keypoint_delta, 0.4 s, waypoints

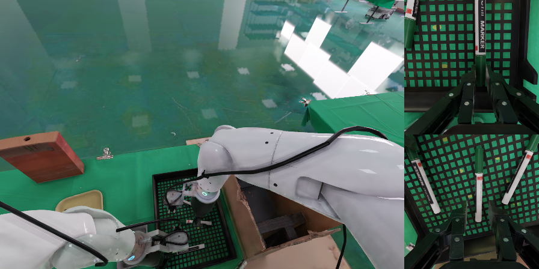R 29 685 198, -7 100 0, 6 1 100, 29. L -59 747 93, 28 96 6, 22 0 -98, 14. Camera 778, 6 75 65, 100 -7 0

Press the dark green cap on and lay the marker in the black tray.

R501515501502500495501500505 L500509497496500512502500484
